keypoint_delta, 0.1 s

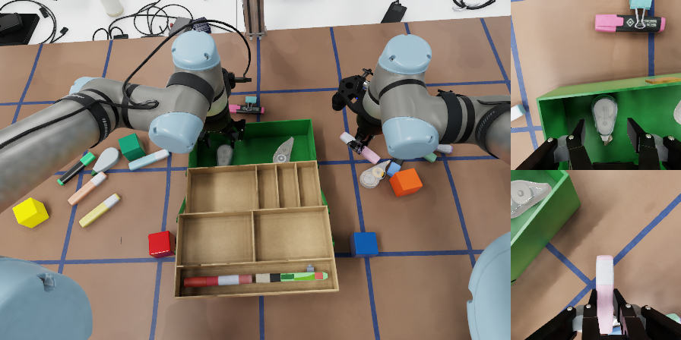R 225 738 392, 0 100 0, 69 0 72, 23. L -125 721 401, -1 100 -1, 100 1 -5, 57. Camera 793, -5 91 41, 100 5 0

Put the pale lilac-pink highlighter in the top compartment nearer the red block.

R450437461512500523489500478 L445432501504501488498500513
